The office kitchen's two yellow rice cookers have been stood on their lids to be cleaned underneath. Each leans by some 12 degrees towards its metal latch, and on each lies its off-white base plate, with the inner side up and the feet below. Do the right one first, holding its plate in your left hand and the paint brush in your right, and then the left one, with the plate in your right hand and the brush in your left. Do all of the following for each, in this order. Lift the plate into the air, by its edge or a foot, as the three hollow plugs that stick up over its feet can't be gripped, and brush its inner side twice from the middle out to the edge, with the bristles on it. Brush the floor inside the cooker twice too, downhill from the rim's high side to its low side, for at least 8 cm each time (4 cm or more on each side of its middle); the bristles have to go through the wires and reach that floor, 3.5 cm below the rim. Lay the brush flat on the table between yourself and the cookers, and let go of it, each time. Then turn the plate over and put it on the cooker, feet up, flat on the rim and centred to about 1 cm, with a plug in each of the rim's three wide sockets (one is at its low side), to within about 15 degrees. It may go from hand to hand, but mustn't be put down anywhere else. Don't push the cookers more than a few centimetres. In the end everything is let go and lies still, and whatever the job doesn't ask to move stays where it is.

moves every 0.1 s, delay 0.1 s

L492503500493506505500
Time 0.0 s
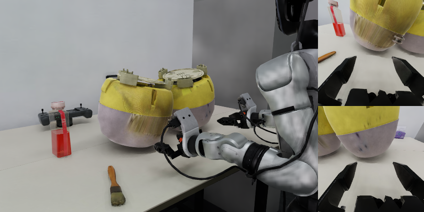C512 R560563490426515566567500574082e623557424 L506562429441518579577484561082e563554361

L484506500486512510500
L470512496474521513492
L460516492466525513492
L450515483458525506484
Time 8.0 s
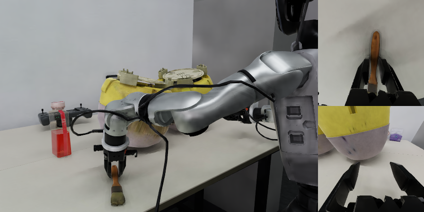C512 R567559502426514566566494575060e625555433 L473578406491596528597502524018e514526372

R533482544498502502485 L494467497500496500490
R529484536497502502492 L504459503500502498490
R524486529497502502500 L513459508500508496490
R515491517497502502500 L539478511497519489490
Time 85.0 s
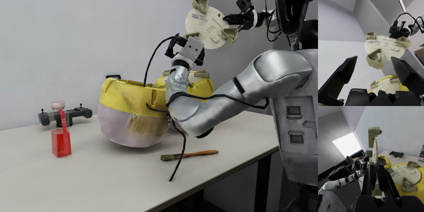C512 R554475488403501477479540589004e619492469 L525492465530435570590544503078e520535393

R498497497 L501498499
R498498497 L501498499
R498497497 L501498499
R498498497 L501498499
R499498497 L501498499
R499498497 L501498499
R499498497
R499498497 L504494507
R498498497 L508490515500500498500
R499498497 L509490519
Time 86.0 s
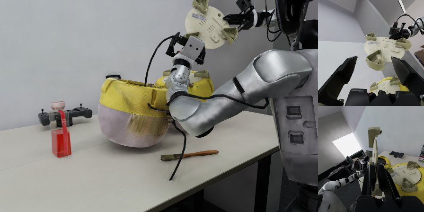C512 R554475488403501477479540589004e619492469 L527489467530433568590543503078e520535395

R499498497 L508493518499498499500
R499498497 L504496512499498500460
R498498497 L502499506499499500460
R498498497 L501501502499500500460
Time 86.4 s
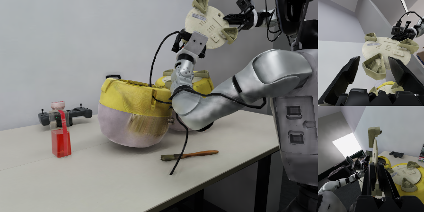C512 R554475488403501477479540589004e619492469 L528487471528433569591542504054e521534399

R499498497 L501501502499500500460
R498498497 L501501501499500500460
R498498497 L501501501499500500460
R498498497
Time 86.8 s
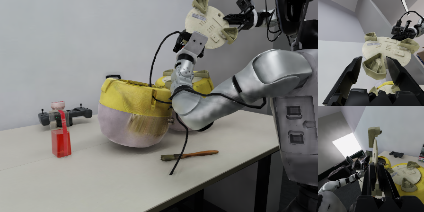C512 R554475488403501477479540589004e619492469 L528487471528433569591542504054e521534399

R498498497
R498498497
R498498497
R498498497501498501527
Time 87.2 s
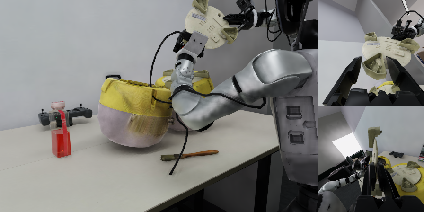C512 R554475488403501477479540589004e619492469 L528487471527433569591542504054e521534399

R498499497501498501527
R499499498501499500519
L500498499
L500498499
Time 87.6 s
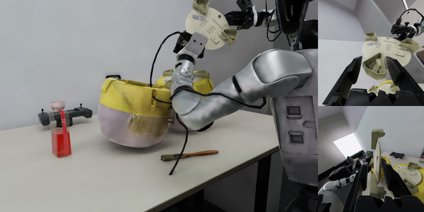C512 R553474487403500475477539589029e619492469 L529488472528434570591542503054e521534399

R499502499 L500498499
R499502499 L500498499
R510502502 L500498499
R522503505
R527503519500508499500 L483503501493493501490
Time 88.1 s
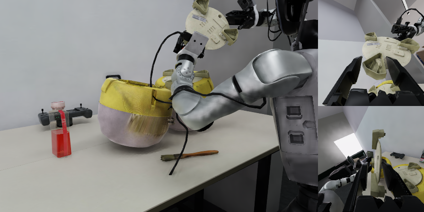C512 R557474488403499475477539589030e621492468 L529488472528434570591542503054e520533397

R526503530500515499500 L467508502485486502490
R524501541500523499500 L446516499473479499490
R523501548500529499500 L437520496466476496490
R519501542500526500500 L434526486461476488490
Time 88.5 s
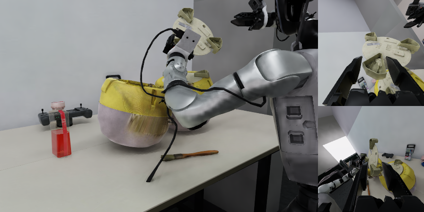C512 R566474501400501501501539592030e625492467 L513493471511458590588547511054e515527388

R516500532499520501500 L436529479461477482490
R507500517499510501500 L441531466463478476490
R502500507500504500500 L444534457464478472490
R500501502 L457530456472480475490
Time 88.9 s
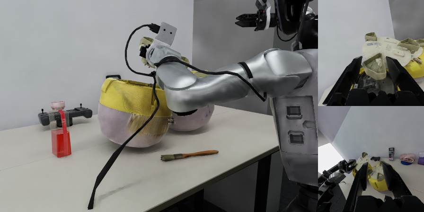C512 R571474509402500518517539590030e627492466 L490505460479507597593533518054e512517375

R499502501 L468527460478483480490
R499502501 L479526475489490488490
R499502500 L486524487496495495490
R499502500 L491512496
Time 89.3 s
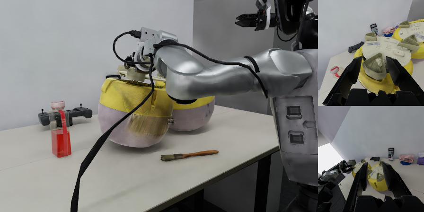C512 R571474509402500518517539591030e627492466 L483517450470532590595520525054e512512370

R499502500 L494498499503499501490
R498501500 L495494499
R498501500 L495496498
R498501500 L495496498
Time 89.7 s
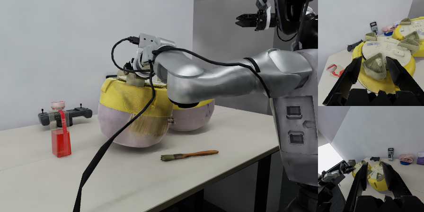C512 R571474509402500518517539591030e627492466 L483518450470530590595520525054e513513369

L494496498
L494495498
L495495498
L495495498
L495495498
L494495498
L494495498
L495495498
L493497497502497502490
L491499497502495503490
L490502497502496503490
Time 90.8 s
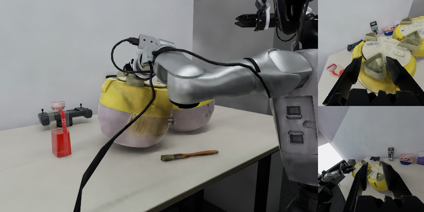C512 R570474509402501518517539591030e627492466 L482519450468530590594520527054e513513369

L492502498502497502490
L493501498502498502525
L494499498501498501525
L494499497500498501520
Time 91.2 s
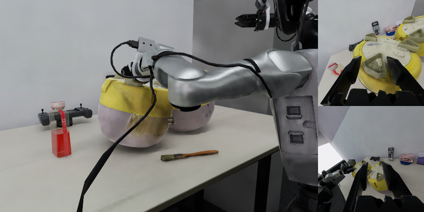C512 R570474509402501518517539591030e627492466 L481520450467528590594522528074e513514368

L495499497
L495498497
L495498497
L495498497
L495498498
L495498498
L498487496
L501476494
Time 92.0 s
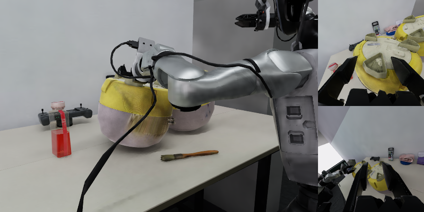C512 R570474509402501518517539591030e627492466 L481519450466528590593522528077e513513368

L506469486
L508469479
L508474479
L507479483
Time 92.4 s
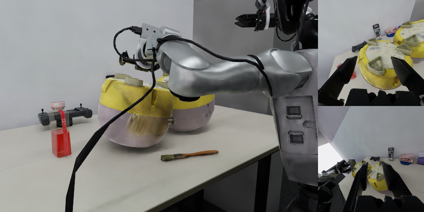C512 R570474509402501518517539591030e627492466 L484509444465529589593524528077e514508365

L503488490
L499494495
L497497498
L496498497
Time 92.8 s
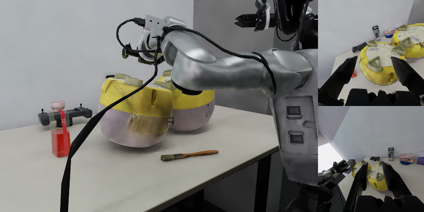C512 R570474509402501518517539591030e627492466 L486506442466528590593523528077e515506362

L496498497
L496498497
L496498497
L496498497
L496497498
L495497498
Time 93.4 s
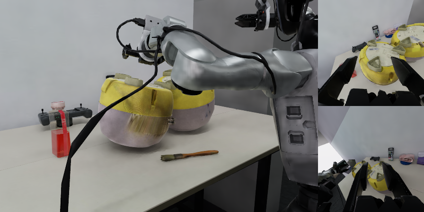C512 R570474509402501518517539591030e627492466 L486506442466528590593523528077e515506362

L495498497
L496500497
L496500497
L495497497
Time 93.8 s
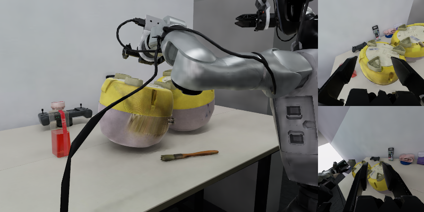C512 R570474509402501518517539591030e627492466 L486507442467529590593523528077e515506362

L495497497
L495497497
L496497498
L496497498
L496498498
L495499497
L495498497
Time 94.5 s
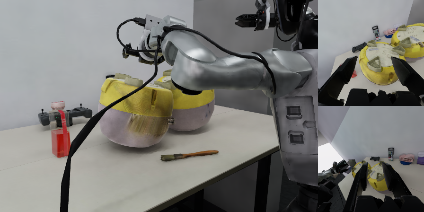C512 R570474509402501518517539591030e627492466 L486506442466528590593523528077e515506362

L495498497
L496498498
L496498498
L496498498
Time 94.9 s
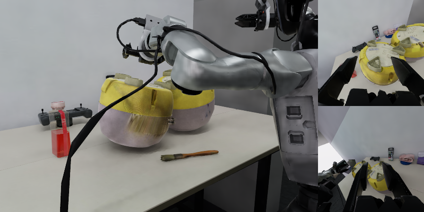C512 R570474509402501518517539591030e627492466 L486506442467528590593523528077e515506362

done
